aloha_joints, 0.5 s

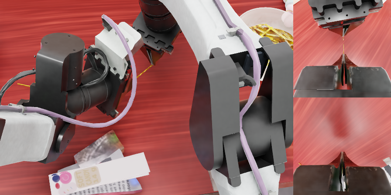R joints 16 138 131 -72 15 49, 475 -70 78, 24 -19 -95, -57 -82 2, 0. L joints -18 107 48 36 26 10, 425 -23 68, 65 -68 -35, -72 -70 2, 0. Camera -1 2 690, 53 -7 -84, -3 -100 6
[-0.317, 1.862, 0.830, 0.627, 0.455, 0.175, 0.00, 0.284, 2.405, 2.278, -1.253, 0.259, 0.860, 0.00]

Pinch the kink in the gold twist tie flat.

[-0.315, 1.864, 0.833, 0.619, 0.452, 0.174, 0.00, 0.278, 2.452, 2.363, -1.327, 0.298, 1.036, 0.00]
